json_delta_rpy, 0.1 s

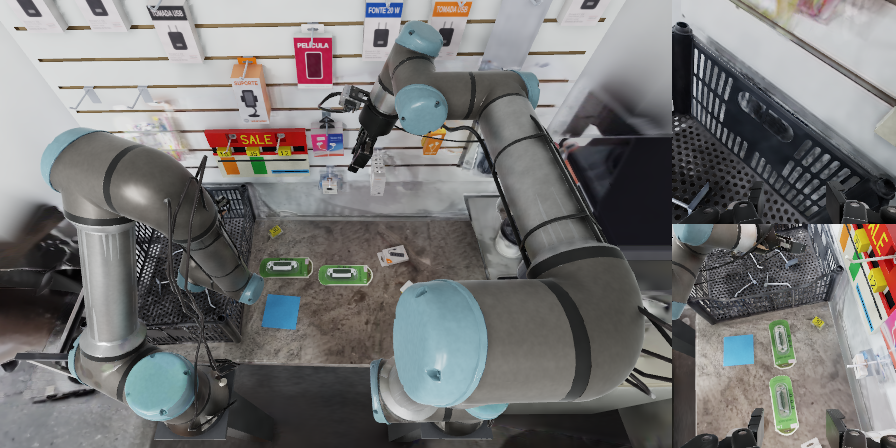R 469 -75 535, 1 32 -95, 98 -18 -5, 52. L 553 369 229, 72 26 -65, 57 -76 33, 53. Camera -128 -32 1162, 55 0 -83, 0 -100 0

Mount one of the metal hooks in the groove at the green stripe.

{"left": {"position": {"x": -6.7, "y": 9.4, "z": -17.0}, "rotation": {"roll": -0.8, "pitch": 2.4, "yaw": 4.8}, "grip": 0.59}}
